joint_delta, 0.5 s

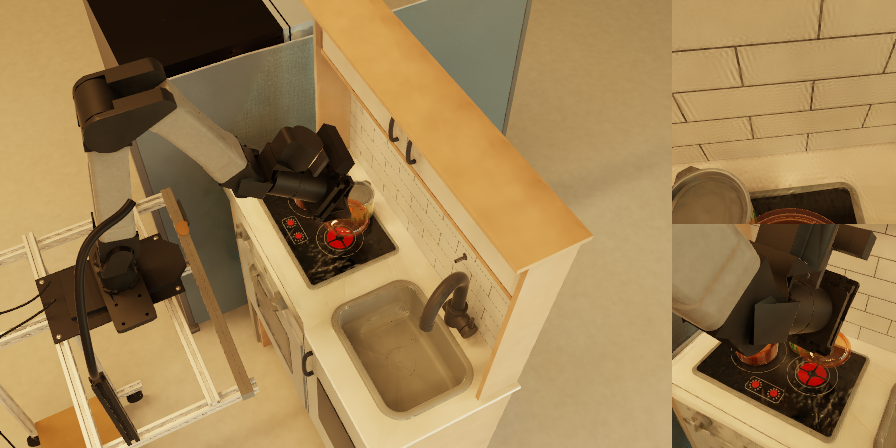R joints -6 100 38 26 0 0, 406 -41 100, 81 -9 -58, -10 -99 0, 20. Camera 24 -766 1139, 27 54 -80, 89 -45 0

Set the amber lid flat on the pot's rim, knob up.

R596462457505499501486
